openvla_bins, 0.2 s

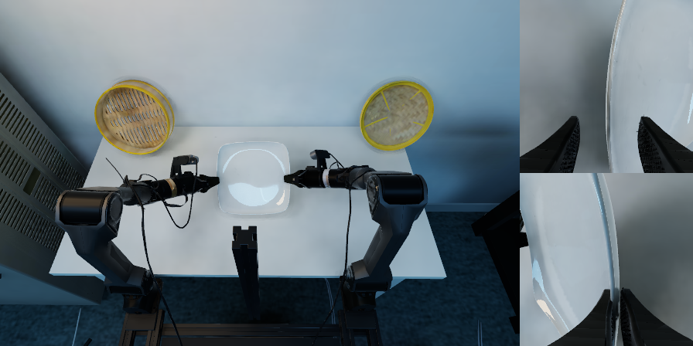R 94 17 974, -79 1 62, 62 0 79, 6. L -156 23 959, 71 -14 69, 70 0 -72, 41. Camera 920, -1 -55 -83

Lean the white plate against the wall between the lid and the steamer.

128 128 128 128 128 128 0 132 128 131 128 128 128 107
